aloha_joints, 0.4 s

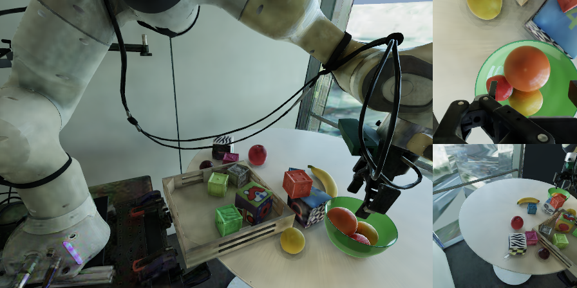R joints -5 39 -22 -84 17 111 10, 631 -231 130, -13 11 -99, 63 78 0, 81. Camera 188 -454 480, 33 82 -48, 93 -36 2
[-0.081, 0.679, -0.377, -1.473, 0.302, 1.934, 0.171, 0.92]

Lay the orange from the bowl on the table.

[-0.086, 0.701, -0.370, -1.454, 0.298, 1.928, 0.182, 0.92]
